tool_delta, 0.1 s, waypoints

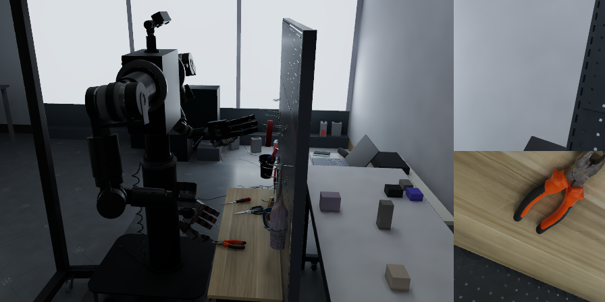R -75 995 1609, -6 99 10, 67 -4 74, 117, tips -37 85 166, 67 210 226, 64 237 202, 63 256 169. L 72 707 2265, 78 62 -8, -62 79 4, 122, tips -34 -91 164, 69 -223 214, 65 -250 189, 61 -267 155. Camera 1075, 0 34 94, 100 0 0

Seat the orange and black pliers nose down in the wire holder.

R466524504490502499499t500500499i499500500m499500500r499500500 Lt500500500i500500500m500500500r500500500
